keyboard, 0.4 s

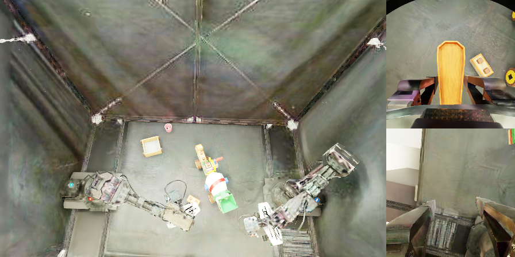R 286 1021 39, -21 96 -18, -20 14 97, 51. L -43 1124 118, -17 94 30, 88 1 47, 41. Camera 1244, 1 90 44, 100 -2 0

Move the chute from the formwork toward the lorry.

L> f45 s10 i1 x41
